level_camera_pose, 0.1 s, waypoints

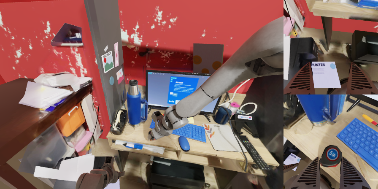R 73 625 483, -19 90 40, 90 0 43, 66. L -191 860 375, 1 88 47, 100 0 -3, 119. Base. Camera 657, 0 53 85, 100 1 0
R518656371481590540590500543066 L452715344501588547600500497119 B500500500

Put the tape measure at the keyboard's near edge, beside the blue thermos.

R518657371482590540590499543025
